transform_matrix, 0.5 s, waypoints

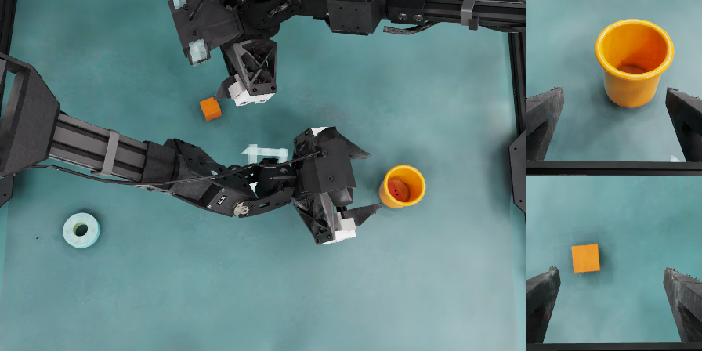R 130 77 107, -9 53 -85, 94 32 10, 67. L -17 -145 68, 18 -88 -44, -98 -20 0, 67. Camera -178 10 779, 23 -1 -97, 1 -100 1
right matrix: -0.324 0.942 -0.088 0.130 0.787 0.320 0.527 0.077 0.524 0.102 -0.845 0.107; gripper: 0.067
left matrix: 0.086 -0.980 0.178 -0.017 -0.432 -0.198 -0.880 -0.145 0.898 -0.001 -0.440 0.068; gripper: 0.067

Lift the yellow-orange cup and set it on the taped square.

right matrix: -0.358 0.917 -0.178 0.116 0.813 0.399 0.423 0.061 0.459 0.007 -0.889 0.070
left matrix: 0.079 -0.982 0.170 -0.025 -0.404 -0.188 -0.895 -0.151 0.911 0.002 -0.411 0.086
